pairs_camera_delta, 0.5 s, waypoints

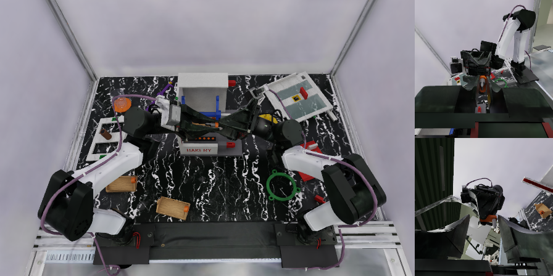R 36 -41 743, -92 -35 -19, -27 21 94, 65. L 17 -37 733, 97 -3 -24, -3 97 -26, 16. Camera 959, -1 -52 -86

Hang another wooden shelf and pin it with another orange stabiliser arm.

R: position x=-1 y=+4 z=+9 rotation rx=-2.3 ry=+1.2 rz=-1.5 grip=+1 | L: position x=+0 y=-3 z=-1 rotation rx=+1.1 ry=+0.3 rz=-1.1 grip=-16
